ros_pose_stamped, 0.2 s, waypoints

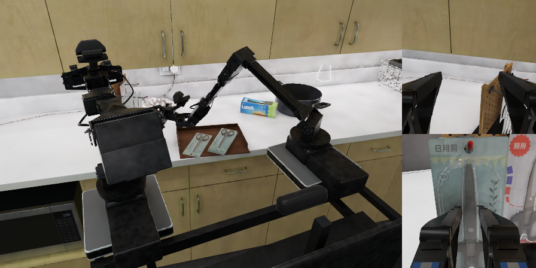R 496 138 188, 56 82 9, 83 -56 2, 19. L 294 312 466, 100 7 5, 7 -100 -1, 65. Camera -591 313 747, 79 -32 -53, -37 -93 0
right_pose: {position: {x: 0.4961, y: 0.1384, z: 0.1878}, orientation: {x: -0.591, y: -0.321, z: -0.657, w: 0.341}}
right_gripper: {position: 0.0187}
left_pose: {position: {x: 0.2942, y: 0.3115, z: 0.4663}, orientation: {x: -0.690, y: -0.021, z: -0.723, w: 0.026}}
left_gripper: {position: 0.0652}

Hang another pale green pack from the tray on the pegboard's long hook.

right_pose: {position: {x: 0.5003, y: 0.1460, z: 0.1885}, orientation: {x: -0.590, y: -0.320, z: -0.657, w: 0.343}}
right_gripper: {position: 0.0128}
left_pose: {position: {x: 0.2942, y: 0.3114, z: 0.4662}, orientation: {x: -0.690, y: -0.021, z: -0.723, w: 0.026}}
